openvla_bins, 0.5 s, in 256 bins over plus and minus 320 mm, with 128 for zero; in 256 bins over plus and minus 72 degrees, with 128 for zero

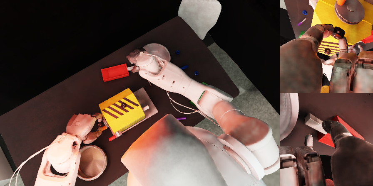R -36 -148 1076, -5 28 96, 19 95 -27, 30, tips -53 -73 197, -50 -112 198, -28 -77 96, -8 -81 89, 10 -88 81. L -168 134 831, 27 14 95, -15 -97 19, 19, tips -49 80 193, -50 107 194, -29 79 95, -10 81 92, 9 87 81. Camera 1038, 0 -27 -96

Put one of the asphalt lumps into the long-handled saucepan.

128 128 128 128 128 128 88 128 128 128 128 128 128 128 128 128 128 128 128 128 128 128 106 187 148 122 109 154 36 128 128 128 128 128 128 128 128 128 128 128 128 128 128 128
